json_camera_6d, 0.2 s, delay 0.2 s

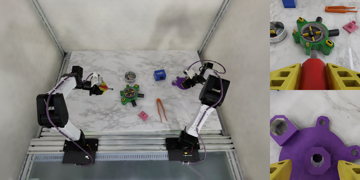R 373 -62 1101, -44 9 89, 69 -61 40, 59. L -187 -12 926, 86 13 48, 15 85 -51, 30. Camera 943, 1 -51 -86
{"right": {"position": [0.373, -0.062, 1.101], "rotation": [-0.578, -0.789, -0.207, 0.688, -0.608, 0.396], "gripper": 0.059}, "left": {"position": [-0.187, -0.012, 0.926], "rotation": [0.479, -0.516, -0.710, 0.155, 0.846, -0.510], "gripper": 0.030}}

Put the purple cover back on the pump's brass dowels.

{"right": {"position": [0.370, -0.067, 1.107], "rotation": [-0.593, -0.778, -0.208, 0.687, -0.623, 0.374], "gripper": 0.060}, "left": {"position": [-0.187, -0.013, 0.926], "rotation": [0.477, -0.516, -0.711, 0.155, 0.846, -0.510], "gripper": 0.000}}
